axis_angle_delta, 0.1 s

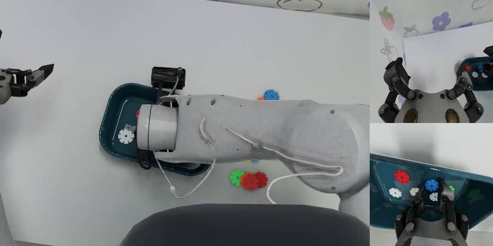R 373 63 21, 20 0 -98, 0 -100 0, 30. L 458 347 219, 79 -21 -57, -27 -96 -2, 121. Camera 187 30 1020, 19 1 -98, 5 -100 0

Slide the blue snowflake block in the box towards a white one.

right position: -0.7 0.0 -0.1; rotation: -0.07 0.13 0.99 0.1; gripper: 2.1
